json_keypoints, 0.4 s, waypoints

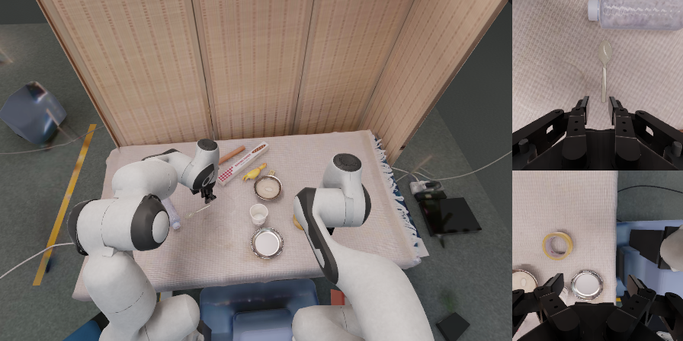R 327 -246 308, -2 0 -100, -100 -2 2, 85. L 522 187 106, -9 14 -99, 84 55 0, 26. Camera -92 -16 1228, 56 -1 -83, 0 -100 1
{"right": {"points": [329.2, -246.6, 427.6, 379.2, -244.9, 306.6, 274.3, -247.4, 308.7]}, "left": {"points": [532.7, 169.6, 224.3, 541.1, 199.4, 106.1, 502.3, 173.9, 106.0]}}

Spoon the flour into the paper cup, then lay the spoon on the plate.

{"left": {"points": [532.5, 191.8, 133.9, 540.5, 221.2, 15.6, 501.4, 196.0, 15.8]}}
